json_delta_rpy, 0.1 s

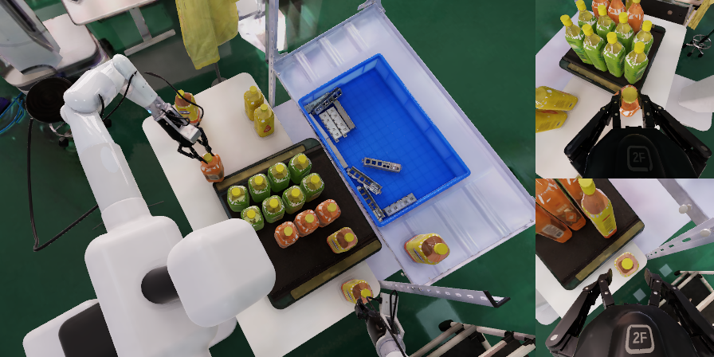R 503 -320 263, 26 34 -91, 79 -61 0, 65. L 227 391 275, 30 -61 -73, -89 -46 2, 31. Camera 235 -75 1446, 13 24 -96, 89 -46 0

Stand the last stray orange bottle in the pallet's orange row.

{"left": {"position": {"x": -13.0, "y": -18.5, "z": -0.1}, "rotation": {"roll": 0.0, "pitch": 0.0, "yaw": -5.7}, "grip": 0.00}}
